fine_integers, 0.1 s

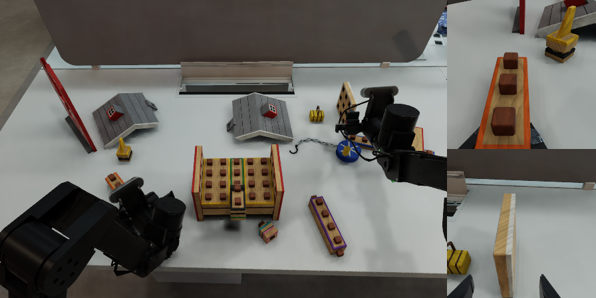R 629 -325 96, 95 5 -29, 6 -100 0, 47. L 411 263 19, 73 63 -26, 65 -76 0, 31. Camera -1 -1 701, 64 4 -77, 2 -100 -3
62862,-32455,9642,-25004,-702,-18449,4669,41120,26299,1919,-20634,-7709,-15880,3126

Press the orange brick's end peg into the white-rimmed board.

63564,-32369,9712,-24889,-367,-18883,4544,41100,26313,1920,-20634,-7709,-15880,0
